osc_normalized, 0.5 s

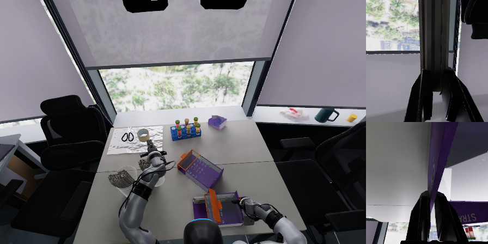R 256 -237 78, 46 2 -89, -2 100 1, 5. L 436 200 361, 89 31 -34, -33 94 -1, 7. Camera -48 46 1020, 69 -1 -72, -4 -100 -3

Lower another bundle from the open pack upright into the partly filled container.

[0.000, 0.000, 0.000, 0.000, 0.000, 0.000, 1.00, 0.028, 0.025, -0.323, -0.026, 0.030, -0.001, 1.00]
